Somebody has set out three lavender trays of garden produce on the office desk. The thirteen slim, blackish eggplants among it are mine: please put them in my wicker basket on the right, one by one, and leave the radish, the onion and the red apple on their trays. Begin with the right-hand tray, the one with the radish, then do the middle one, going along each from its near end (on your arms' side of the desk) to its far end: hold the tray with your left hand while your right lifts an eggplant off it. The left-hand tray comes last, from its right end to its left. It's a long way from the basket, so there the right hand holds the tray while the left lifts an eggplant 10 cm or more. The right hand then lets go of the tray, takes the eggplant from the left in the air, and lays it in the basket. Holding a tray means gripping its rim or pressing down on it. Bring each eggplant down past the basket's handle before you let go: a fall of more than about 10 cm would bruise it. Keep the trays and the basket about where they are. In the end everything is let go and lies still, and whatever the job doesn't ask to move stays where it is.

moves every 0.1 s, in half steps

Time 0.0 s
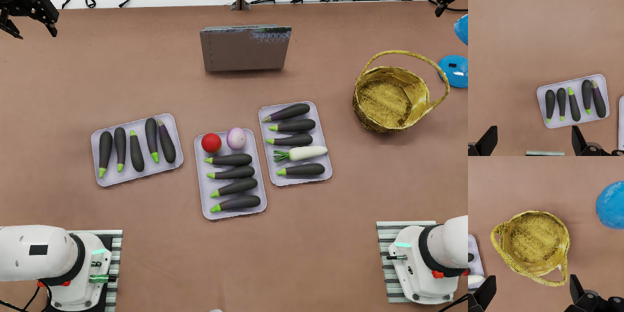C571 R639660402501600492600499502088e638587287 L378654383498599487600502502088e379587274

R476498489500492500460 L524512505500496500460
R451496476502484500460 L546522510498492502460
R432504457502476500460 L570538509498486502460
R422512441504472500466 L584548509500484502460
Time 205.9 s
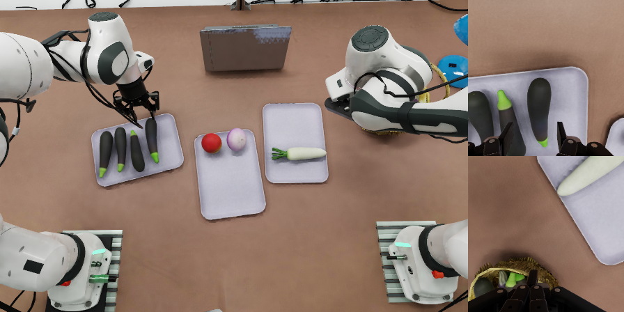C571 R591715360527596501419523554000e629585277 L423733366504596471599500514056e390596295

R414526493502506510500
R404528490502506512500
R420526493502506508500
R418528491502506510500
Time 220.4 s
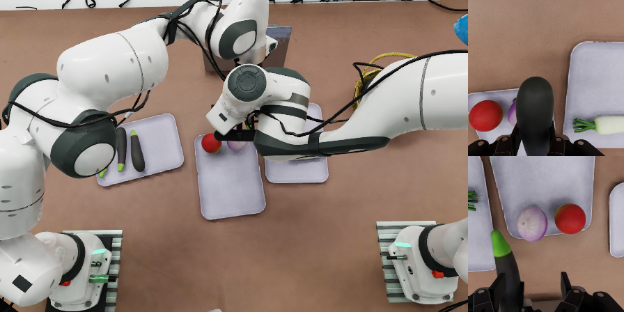C571 R500708356494596528400495497068e604598294 L508717369500596471600500501035e422623310

R582468509507480484500 L496500506
R556494506504484490500
R526512503504488494500
R504520498502490498500
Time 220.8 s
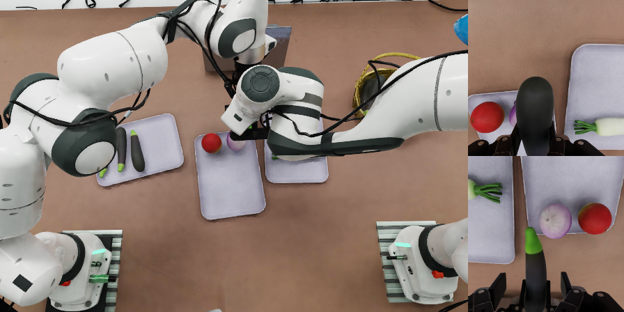C571 R509710358498595530400501491068e607596292 L507717369500596471600500501035e422623311

R494522502500492500500
R490522510
R487520516
R487518516
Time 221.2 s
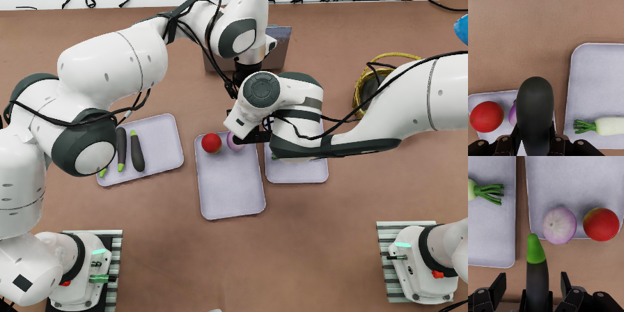C571 R510714358498595530401502489068e607597294 L508717369500596471600500501035e422623311

R485514513
R485512513
R485508513
R485506513
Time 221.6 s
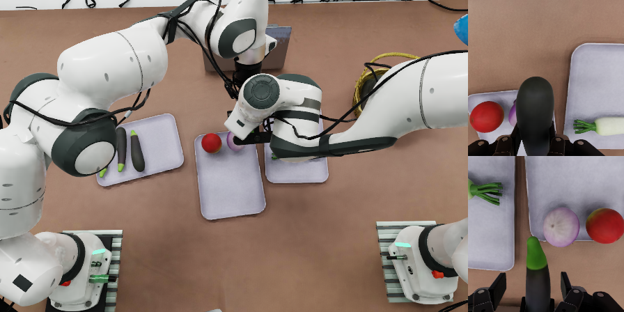C571 R510718359498595530401502489068e606598295 L507717369500596471600500501035e422623311

R486502511
R486500511
R486494509502500502460
R486492509502500502460
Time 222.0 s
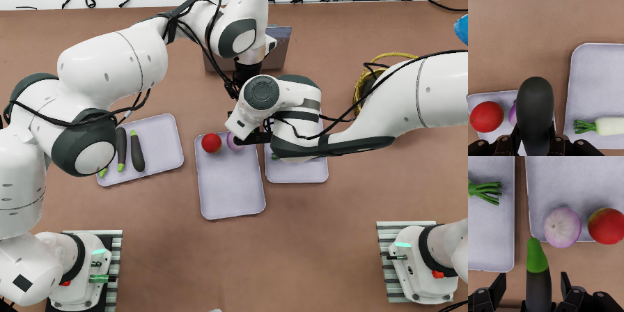C571 R510719359498595530401502489061e605599296 L507717369500596471600500501035e422623311

R486490507502500502460
R484490507500498502460
R488492508500498502462
R494492508500500500471 L494500500
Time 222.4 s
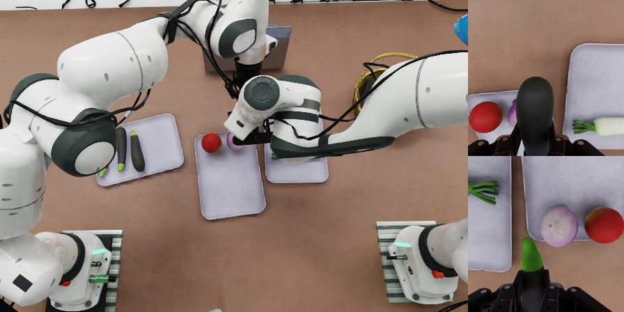C571 R509719359497595530401500489028e605599296 L508717369501596471600500501035e422623311

R494492508500500500472 L494500500
R494492508500500500472 L494500500
R494494508500500500472 L496500498
R496494506 L496500498
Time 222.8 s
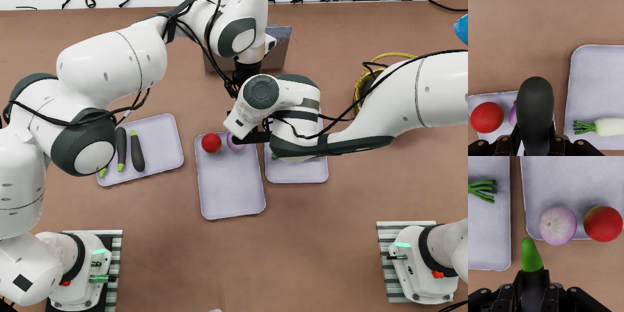C571 R509719360497595530401500489028e605599296 L507717370501596471600500502035e422623311

R498494504 L498502496
R498496502 L500502494
R500496502 L500504492
R500496502 L500504492
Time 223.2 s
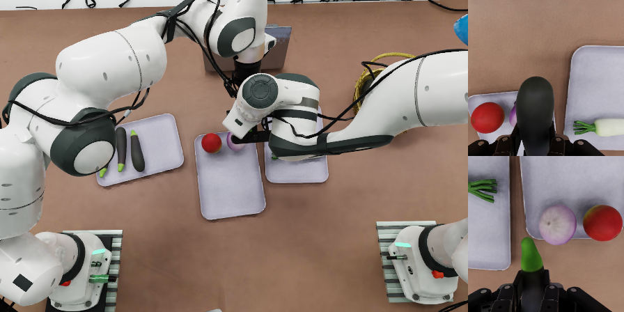C571 R508719360497595530401500489028e605599297 L507717370501596471600500502035e422623311

R500496502 L500504492
R500496502 L500504494
R500496504 L500504494
R502496504 L502504494
R502496504 L502504494
R502496504 L502502496
R502496504 L502502496
R502496504 L502502496
R502496504 L502502496
R502496504 L502502496
R502496504 L502502496
R502496504 L502502496
R502498504 L494500490500502500531
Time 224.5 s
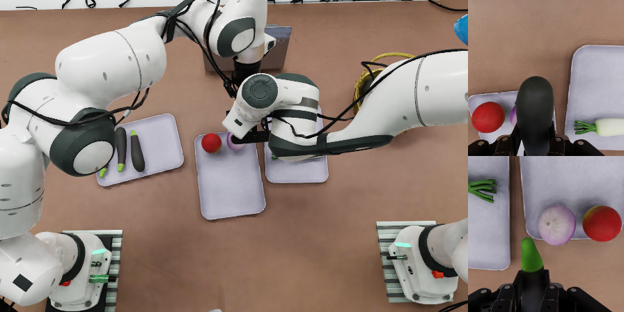C571 R508718360497595530401500489028e605599297 L507717370501596471600500502035e422623311

R502498504 L489500482498502500531
R502498504 L486470487498502500531
R504502498 L486438499500500500523
R503512480 L491408522502498496509
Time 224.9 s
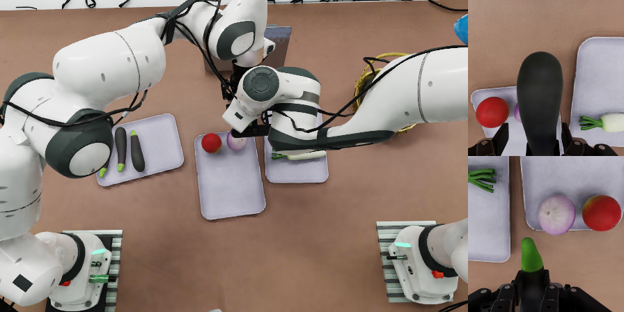C571 R508716364496595531401500489028e605599297 L505717367498595470600502500066e421621310

R503516474 L501390538
R507514478 L510382550
R503508484 L520390563502496494500
R528500489498506498490 L504428564502496494484
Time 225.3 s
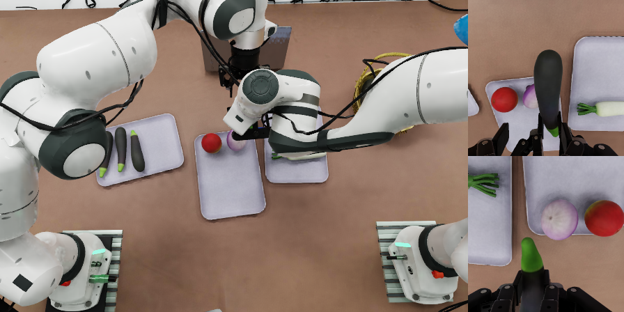C571 R509717362498595530401501489028e606599297 L504700369498595470600502499065e420619309

R556492494498510498490 L486468561502494496484
R564490496498512498490 L480496553502494496485
R584486495498516500490 L469512539500494498500
R594484492496520500490 L459516526500494498500
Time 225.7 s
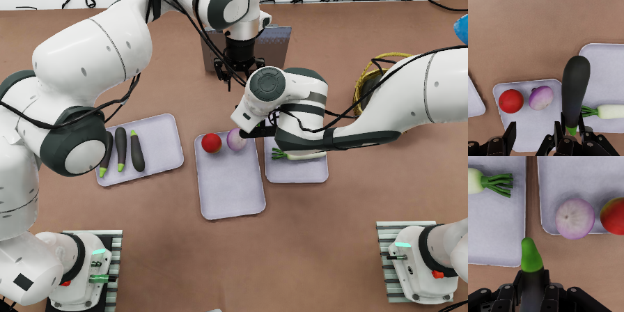C571 R517718364501595530400504493028e608597296 L500699372497595469600503501049e419619310

R605484488496522500490 L449518518502494496500
R585484485498518500490 L459508516504496494500
R587486485498518500490 L455502512506496494500
R589486485498518502490 L452500508506494494500
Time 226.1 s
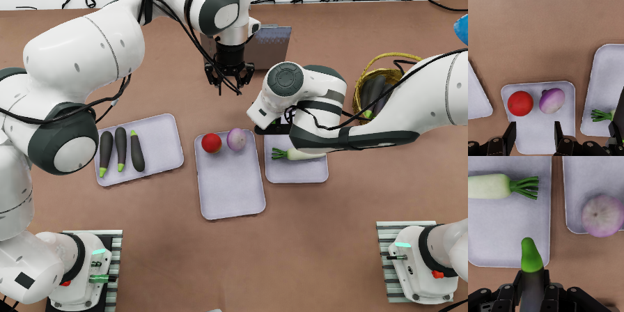C571 R528717364505596528400506500028e612594292 L493703372496595468600505502049e416616309

R597488486498522502490 L448502506506494494500
R581488487498518502490 L458500510506494494500
R581486487498518502490 L456502510504494494500
R583486487498518504490 L456504510504494492500
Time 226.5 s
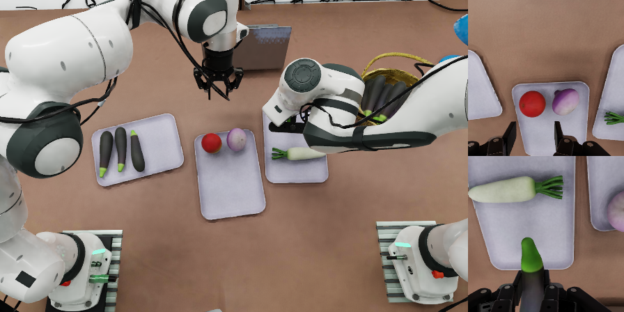C571 R542717364510596526401508509028e617591288 L484706370494595468600507503049e412610306

R592488490498520502490 L452506510504494492500
R578488489500516502490 L463502513506494492500
R580486489500516502490 L464502511506494492500
R582486489498516504490 L462502509506494492500
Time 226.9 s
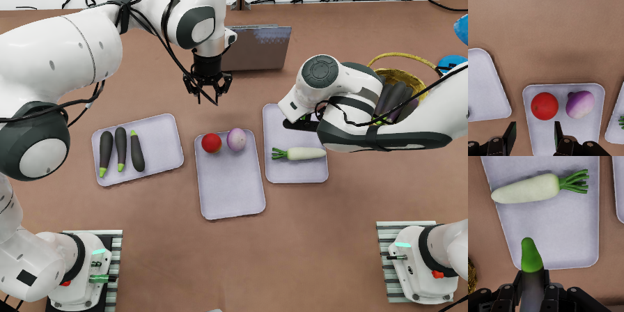C571 R555717364514596524402510517028e621588284 L476710368493595468600509504049e408607304

R592486490498518502490 L456504508506494492500
R576486491500514504490 L465500513506494490500
R578486491500514502490 L463500513506494490500
R580488489500516502490 L463500513504492490500
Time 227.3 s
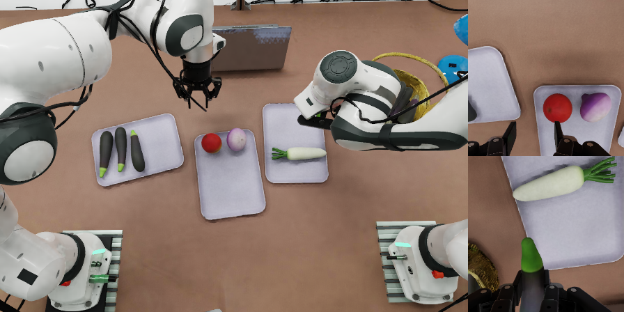C571 R567717365518596522404512525028e624587280 L469713366493595468599510505049e405603301

R588488491498516502490 L459502512504492492500
R574488491498514502490 L469498515506494492500
R576488491498514502490 L469500515506494490500
R580488491498516502490 L467502515506494490500
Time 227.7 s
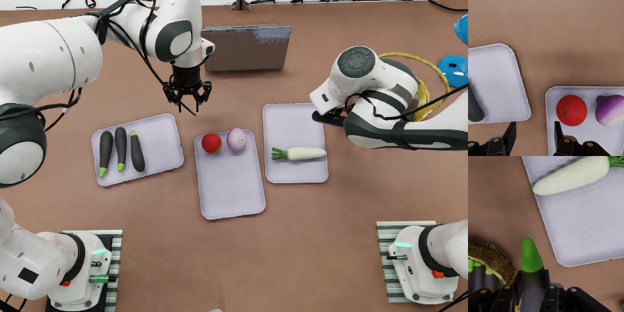C571 R579717365521596519406514532028e627586277 L461716364492594467599511507049e402601299

R592490492498516502490 L459504512506492492500
R576488491500514502490 L469500517506494492500
R578490491500514502490 L467498517506494492500
R578490491500514500490 L467500517508494490500
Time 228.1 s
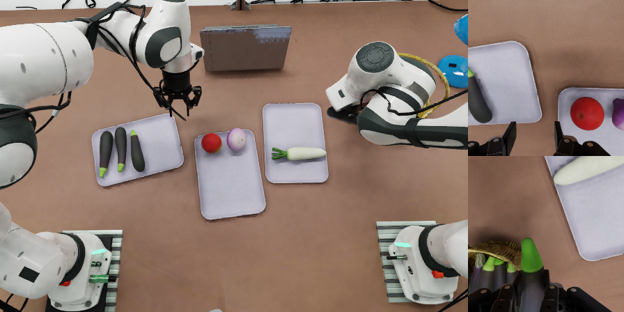C571 R591717366523596517409515539028e630585274 L454719362492594467599512508049e400599297

R588492491498516500490 L459502516508494492500
R572490493500514500490 L469500519508494492500
R576490493500514500490 L467500519508494492500
R580490493500514500490 L465500521508494492500
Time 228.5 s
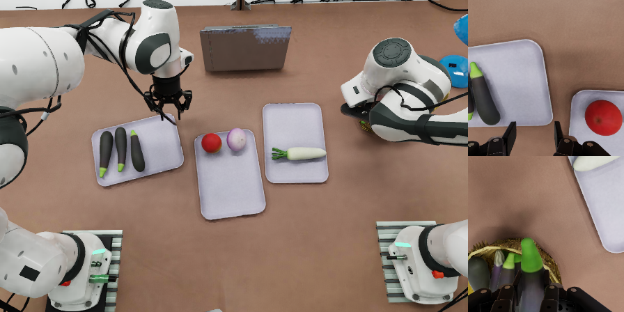C571 R602717366526596514412517545028e632584273 L447721361492594467599512510049e398597296

R592492496500516500490 L459502518508494492500
R576492495500512500490 L467498523508494492500
R578492497500512498490 L465500523508494492500
R582492499500512498490 L463500523508494494500
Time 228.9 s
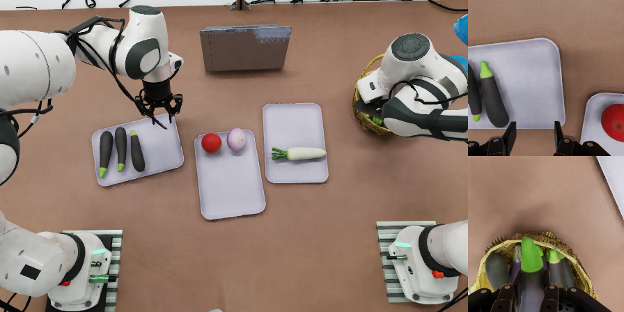C571 R615718366528596509417519552028e634584272 L439725358492594466599513512049e395596294

R592492500502514496490 L457504522508494494500
R578490501502512496490 L467500525510496494500
R578498505502510496490 L459502524510496494500
R580508511502510496490 L451504524510496496500
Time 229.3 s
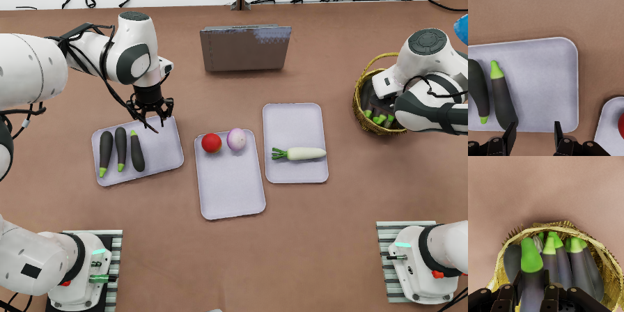C571 R627719367529595506421521558028e635584272 L432728357493593465598513514049e393595293

R578512513502510496490 L449504526510496496500
R563536520504508496490 L437508524510496496500
R543560528504504498490 L427512523512496498500
R521564527 L439508526512496498500
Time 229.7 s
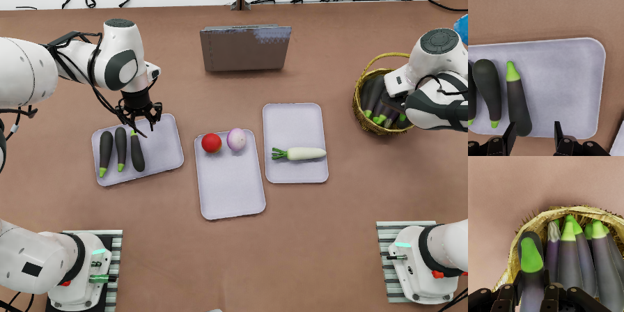C571 R637722368532595505424522561028e636585275 L422732354493593464598513516049e391594292

R511570524 L441506522512498500500
R509568524 L443506518512498500500
R509550524506502500490 L461500521512500500500
R507534522506502500490 L477494523512500498500
